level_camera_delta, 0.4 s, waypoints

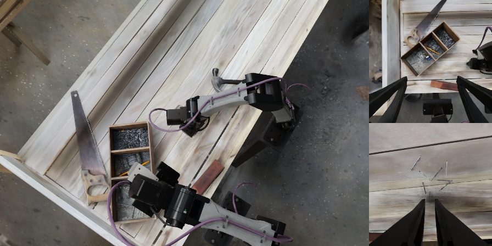R 29 1146 298, -1 100 -1, 63 1 78, 17. L -104 855 50, -40 88 27, 55 0 83, 90. Camera 1169, 0 96 27, 100 0 0

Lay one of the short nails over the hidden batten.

R506518500500500494501
